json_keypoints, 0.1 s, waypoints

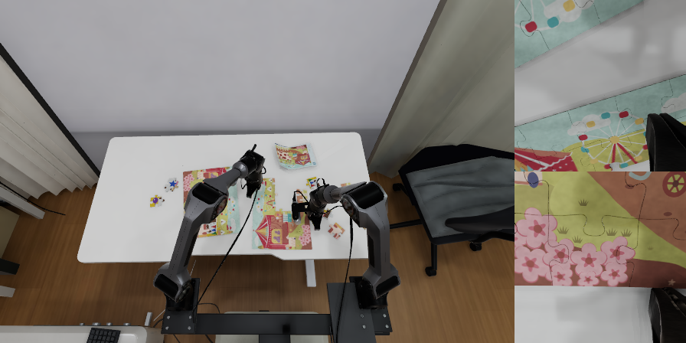R 284 -166 13, 1 0 -100, 100 2 1, 0. L 397 65 61, 0 0 -100, 95 -32 0, 0. Camera -142 33 1144, 50 2 -87, -1 -100 -2
{"right": {"points": [282.8, -165.7, 132.5, 274.2, -166.1, 12.4, 294.2, -165.6, 12.7]}, "left": {"points": [396.4, 64.8, 181.2, 406.3, 61.4, 61.2, 387.3, 67.8, 61.1]}}

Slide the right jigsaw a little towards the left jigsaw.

{"right": {"points": [289.6, -159.5, 132.5, 281.0, -159.9, 12.4, 301.0, -159.4, 12.7]}, "left": {"points": [396.8, 64.3, 181.2, 405.5, 60.7, 61.2, 386.6, 67.3, 61.3]}}
